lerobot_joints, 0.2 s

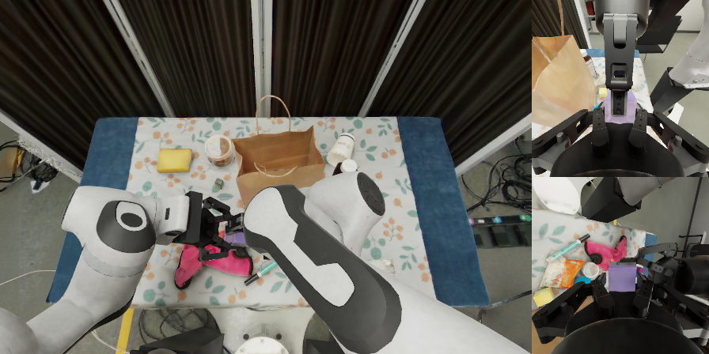R joints 38 -12 -6 -152 63 142 111, 344 66 210, -6 63 -77, -8 77 64, 62. L joints -9 -21 4 -164 -69 128 87, 341 81 201, 8 -76 -64, -99 -11 0, 45. Camera 201 -14 879, 39 6 -92, 10 -99 -2
{"right_j1.pos": 38.0, "right_j2.pos": -12.0, "right_j3.pos": -5.8, "right_j4.pos": -151.6, "right_j5.pos": 62.5, "right_j6.pos": 141.7, "right_j7.pos": 111.2, "right_grip.pos": 73, "left_j1.pos": -8.7, "left_j2.pos": -21.4, "left_j3.pos": 4.1, "left_j4.pos": -164.3, "left_j5.pos": -69.0, "left_j6.pos": 128.0, "left_j7.pos": 86.9, "left_grip.pos": 53}

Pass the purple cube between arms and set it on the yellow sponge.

{"right_j1.pos": 35.2, "right_j2.pos": -16.6, "right_j3.pos": -7.0, "right_j4.pos": -152.5, "right_j5.pos": 56.5, "right_j6.pos": 137.9, "right_j7.pos": 114.7, "right_grip.pos": 72, "left_j1.pos": -8.7, "left_j2.pos": -21.4, "left_j3.pos": 4.1, "left_j4.pos": -164.3, "left_j5.pos": -69.0, "left_j6.pos": 128.0, "left_j7.pos": 86.9, "left_grip.pos": 46}
